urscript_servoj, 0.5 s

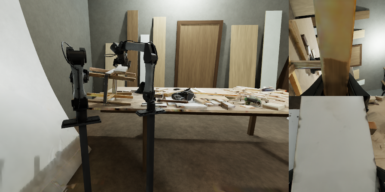R joints 31 87 96 -62 40 47, 365 -135 321, 72 -31 -62, -45 -89 -9, 97. L joints 0 75 29 53 27 -87, 387 156 265, 89 -45 9, -13 -5 99, 27. Camera -889 233 333, 89 -41 -20, -42 -91 1
servoj([0.5477, 1.5248, 1.6817, -1.0880, 0.6906, 0.8269]) # right
rq_move(2) # right
servoj([0.0075, 1.3110, 0.4989, 0.9167, 0.4765, -1.5104]) # left
rq_move(184) # left

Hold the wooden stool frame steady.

servoj([0.4947, 1.5674, 1.6671, -1.0862, 0.5737, 0.8242]) # right
rq_move(107) # right
rq_move(254) # left
